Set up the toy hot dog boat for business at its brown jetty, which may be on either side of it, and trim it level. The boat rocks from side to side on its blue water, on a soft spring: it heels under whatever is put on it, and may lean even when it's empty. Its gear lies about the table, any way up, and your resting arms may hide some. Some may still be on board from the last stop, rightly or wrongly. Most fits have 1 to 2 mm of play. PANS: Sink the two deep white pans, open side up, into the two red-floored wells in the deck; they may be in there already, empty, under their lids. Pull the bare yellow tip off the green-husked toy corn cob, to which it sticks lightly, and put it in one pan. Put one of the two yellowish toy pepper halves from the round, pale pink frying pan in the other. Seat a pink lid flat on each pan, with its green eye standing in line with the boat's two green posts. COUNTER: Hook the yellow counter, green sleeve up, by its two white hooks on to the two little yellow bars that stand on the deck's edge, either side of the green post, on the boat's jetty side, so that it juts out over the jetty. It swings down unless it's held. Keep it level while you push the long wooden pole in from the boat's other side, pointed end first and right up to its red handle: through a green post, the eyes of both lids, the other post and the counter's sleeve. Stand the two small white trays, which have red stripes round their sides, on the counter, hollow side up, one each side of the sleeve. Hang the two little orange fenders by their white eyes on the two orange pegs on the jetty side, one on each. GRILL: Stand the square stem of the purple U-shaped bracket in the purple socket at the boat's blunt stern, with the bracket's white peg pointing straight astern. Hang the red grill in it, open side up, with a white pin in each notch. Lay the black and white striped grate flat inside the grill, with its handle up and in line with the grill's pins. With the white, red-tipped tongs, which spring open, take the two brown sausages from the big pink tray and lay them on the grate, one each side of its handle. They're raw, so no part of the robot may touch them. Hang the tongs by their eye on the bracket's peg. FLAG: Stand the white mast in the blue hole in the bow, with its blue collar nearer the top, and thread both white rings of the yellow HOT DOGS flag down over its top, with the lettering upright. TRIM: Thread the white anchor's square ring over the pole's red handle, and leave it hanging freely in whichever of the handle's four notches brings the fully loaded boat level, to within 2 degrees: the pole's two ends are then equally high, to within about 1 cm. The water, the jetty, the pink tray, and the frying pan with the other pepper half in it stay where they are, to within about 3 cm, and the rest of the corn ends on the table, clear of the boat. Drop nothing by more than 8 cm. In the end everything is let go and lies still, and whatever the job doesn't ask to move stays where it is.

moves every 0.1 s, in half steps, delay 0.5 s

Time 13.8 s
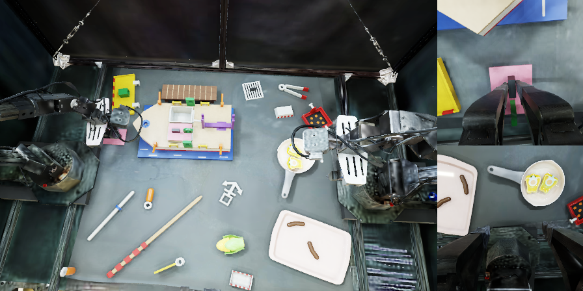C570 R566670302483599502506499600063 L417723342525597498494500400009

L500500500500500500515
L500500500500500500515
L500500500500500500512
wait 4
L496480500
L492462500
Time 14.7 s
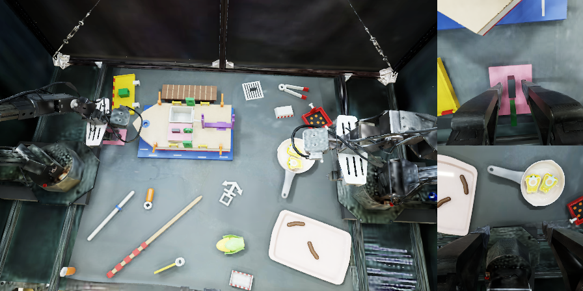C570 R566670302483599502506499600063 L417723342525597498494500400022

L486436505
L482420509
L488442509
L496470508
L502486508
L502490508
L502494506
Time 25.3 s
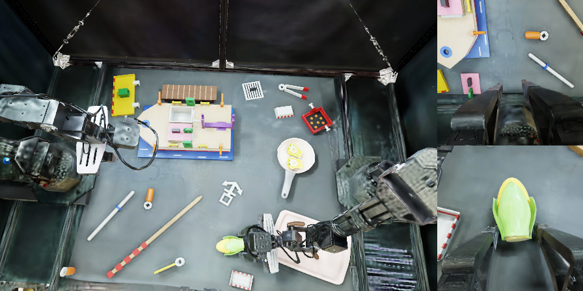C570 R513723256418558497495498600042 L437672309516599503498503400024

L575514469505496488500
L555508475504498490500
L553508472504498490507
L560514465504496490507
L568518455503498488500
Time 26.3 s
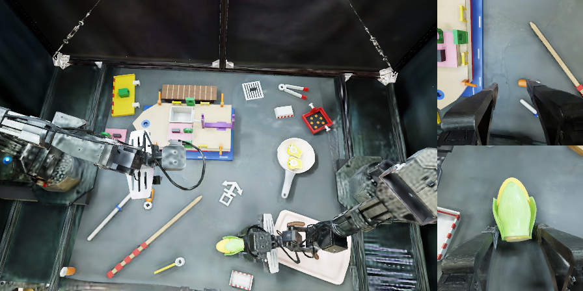C570 R513723256418558497495498600042 L464681299525596512508510401034

L542512458499502488507
L546518452499500488507
L551522442499502486500
L536512452499504488500
L534512452497502488500
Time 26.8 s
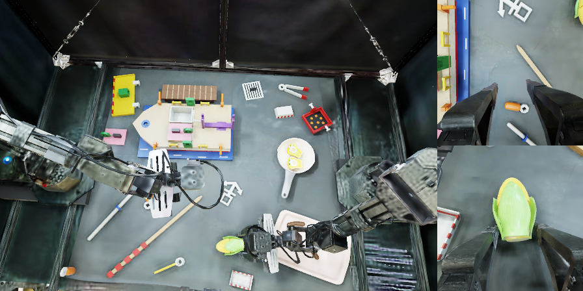C570 R513723256418558497495498600042 L475687291531594514510511401034

L538518446495502488500
L541524434495504488500
L532512448498504490500
L528512447497504488508
L531514440495504486508
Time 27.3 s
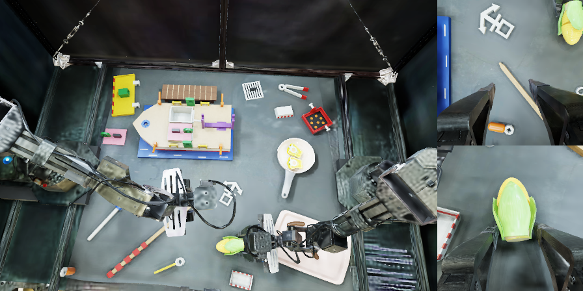C570 R513723256418558497495498600042 L483694282536592514510511401041

L531518431493506486500
L522508447496504490500
L518504457496504490500
L516502459496502490500
L514502459496504492500
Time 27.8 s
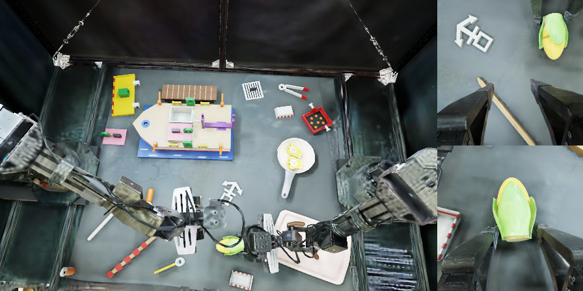C570 R513723256418558497495498600042 L490702272541591512510509401046

L510500461496504492500
L509496470496504492500
L507492474496502494500
L509490476496502494500
L507488476496502494500
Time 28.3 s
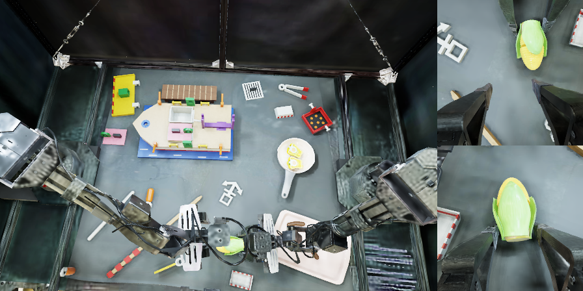C570 R513723256418558497495498600042 L494708262544589509508506401048

L507490476496502494500
L507488476496502494500
L505484480498502494500
L503480486498502494500
L503478488498502494500
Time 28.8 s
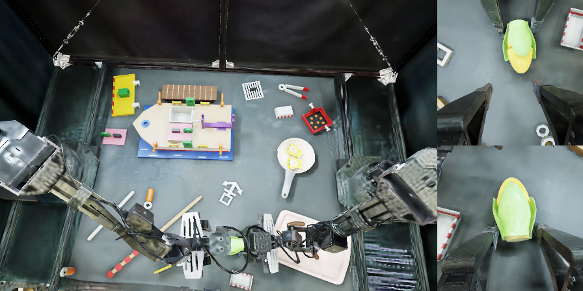C570 R513723256418558497495498600042 L495712258545589507507505400048

L504480490498500494500
L504480490498500494500
L504478490498502494500
L502480492
L504480494
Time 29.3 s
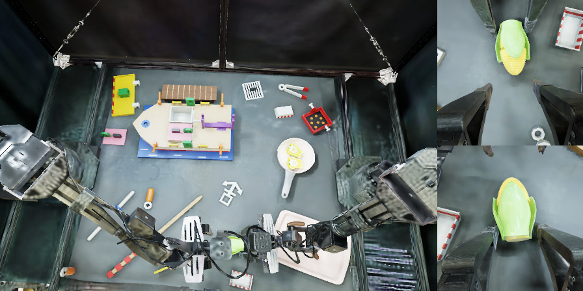C570 R512723256418558497495498600042 L496713256546589507506504400048

L502482496
L502488498
L502492500
hold
hold
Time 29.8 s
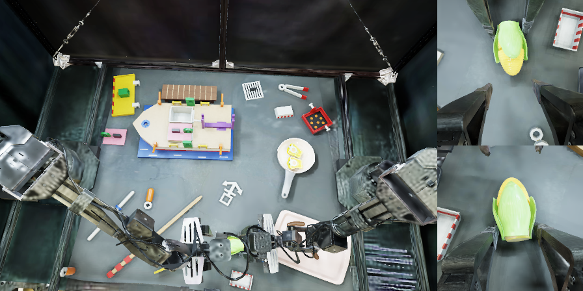C570 R512723256418558497495498600042 L496712255547588506506504400048

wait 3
L510510510500498500506
L523522517498496500506
L529534517
L527548519
L517542515
L512538509
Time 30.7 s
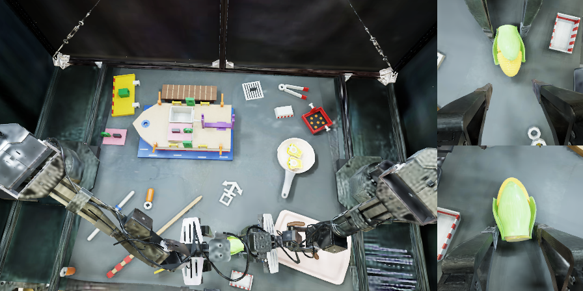C570 R512723256418558497495498600042 L496710254549587505506503400050

L512538509
L511538512
L511534514
L509530512
L504528506
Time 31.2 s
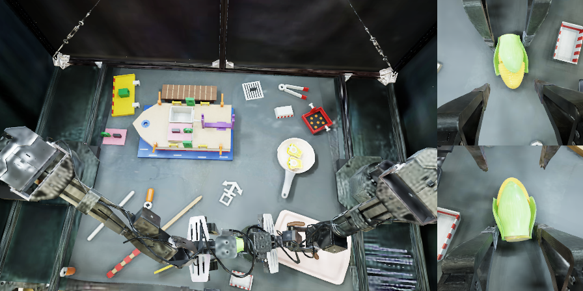C570 R512723256418558497495498600042 L501714255550587504506501400054

L504528502
L502528500502500504500
L500524500
L498520500
L496520504
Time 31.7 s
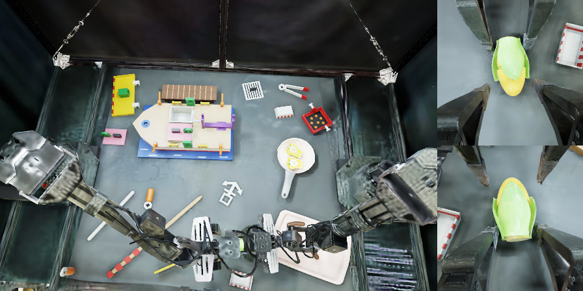C570 R512723256418558497495498600042 L503717255550587504506501400054

L496518504
L496520504
L496520504
L496516504
L498508502
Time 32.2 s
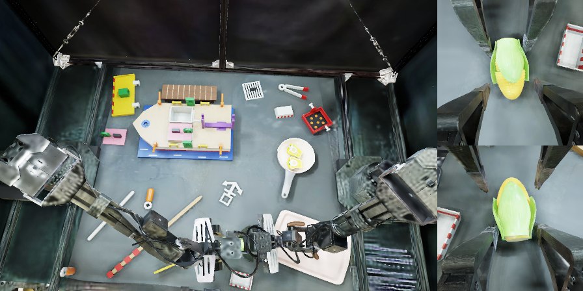C570 R512723256418558497495498600042 L503719255550587504507501400054

L500504500
L500504500
hold
hold
hold
L502498500500500500460
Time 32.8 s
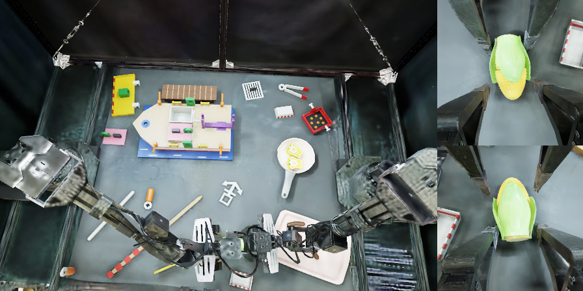C570 R512723256418558497495498600042 L503721255549587505507502400054

L500500500500500500460
L500500502502500500471
L500500502502500500480
L500500500500500500480
L500500502500500500481
hold
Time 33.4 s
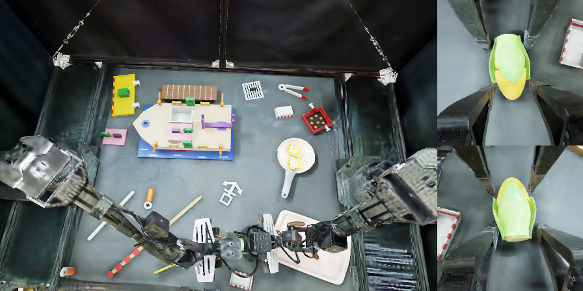C570 R512723256418558497495498600042 L503721255548587505507502400037

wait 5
L486498497
L476494493502502502490
L470488493
L467484489
R506502496 L471486487
R508502496 L473486489
R506502498 L480482491
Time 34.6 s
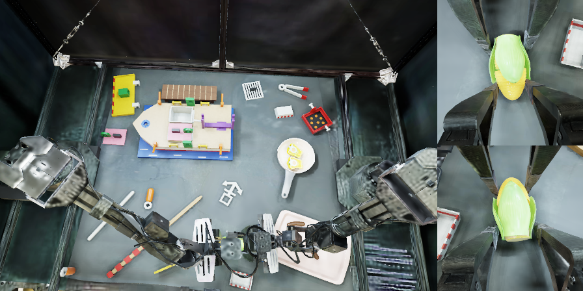C570 R512723256418558497496499600042 L503721255549587505507502400032

R504504502 L482480493
R502502502 L484480493
L486478495496500496490
L486476497496498496490
L490480496
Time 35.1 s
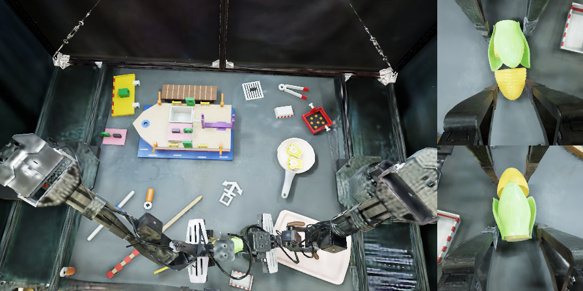C570 R512723256418557497496499600041 L498721255547588507506504400032

L494484494
L496488494
L496488492
L496488494
L496490494
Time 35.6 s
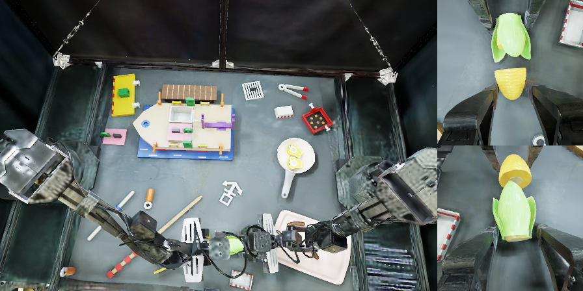C570 R512723256418558497496499600041 L496718256548588506507504400032

L498496498
hold
hold
hold
R500500500500500500522
